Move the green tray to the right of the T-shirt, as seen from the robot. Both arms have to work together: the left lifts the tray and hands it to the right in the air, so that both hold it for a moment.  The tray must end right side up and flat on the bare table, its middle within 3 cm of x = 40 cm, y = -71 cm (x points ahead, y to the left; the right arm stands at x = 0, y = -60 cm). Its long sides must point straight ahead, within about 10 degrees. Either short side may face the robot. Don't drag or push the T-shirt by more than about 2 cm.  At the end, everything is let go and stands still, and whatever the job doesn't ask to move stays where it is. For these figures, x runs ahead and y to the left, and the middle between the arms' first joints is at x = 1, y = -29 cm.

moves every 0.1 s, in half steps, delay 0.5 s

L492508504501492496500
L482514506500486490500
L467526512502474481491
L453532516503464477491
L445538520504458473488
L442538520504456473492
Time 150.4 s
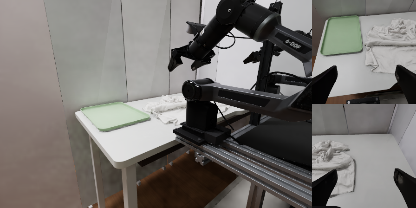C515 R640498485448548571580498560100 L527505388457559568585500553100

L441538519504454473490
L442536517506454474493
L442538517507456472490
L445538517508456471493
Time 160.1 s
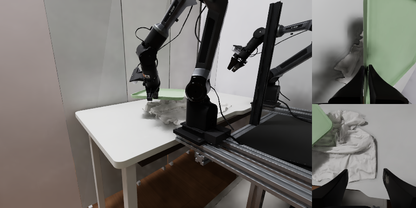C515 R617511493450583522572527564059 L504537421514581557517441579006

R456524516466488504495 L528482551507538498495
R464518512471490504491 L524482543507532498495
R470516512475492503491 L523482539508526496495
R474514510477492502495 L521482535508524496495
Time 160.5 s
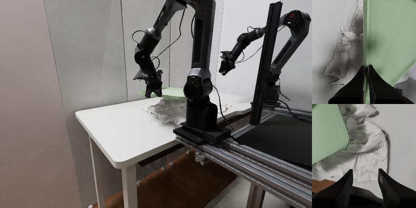C515 R606517499450586496568542560041 L509537431530581551538441571006

R479512506480494502500 L519480531508520496495
R482508503482494503500 L519480528508518496495
R487504503487496503500 L515482523508514496495
R487504503487496503500 L515482523507514495495
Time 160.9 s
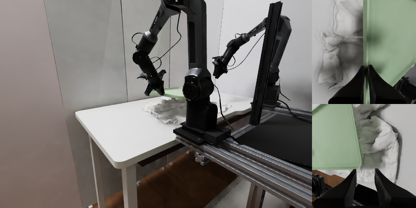C515 R599522503450583478565554554029 L512537438540581544552441562006

R487504503487496503500 L515482523507514495495
R487506503486494501500 L517480524507514498495
R489504501487494503500 L516480521508512496495
R493500499490496502500 L515482517507510495495
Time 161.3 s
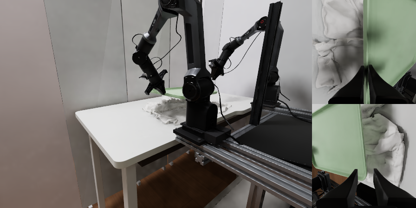C515 R595524505450581469563559550027 L514537441544580541557440556006

R497498497493498502500 L510482513507506495495
R500496497 L510482510507504495495
L510480510508504496495
L510480510508504496495
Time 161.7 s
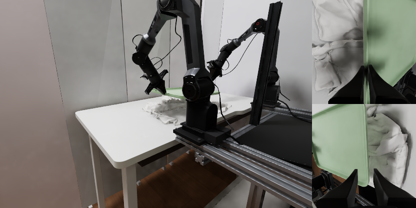C515 R593526506450579464562562548027 L515537443546580538560440553006

L508482509505502497495
L505486509
L502490507
L500494503
